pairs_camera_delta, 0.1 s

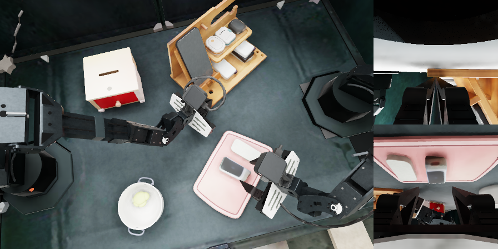R 156 122 578, -57 -11 81, -53 81 -26, 52. L 70 -69 697, 67 -48 57, -70 -66 27, 0. Camera 665, -5 -32 -95

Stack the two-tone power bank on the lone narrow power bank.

R: position x=+1 y=+0 z=+1 rotation rx=-0.1 ry=-0.1 rz=-0.1 grip=+1 | L: position x=-11 y=+9 z=+23 rotation rx=-1.4 ry=-2.8 rz=+0.5
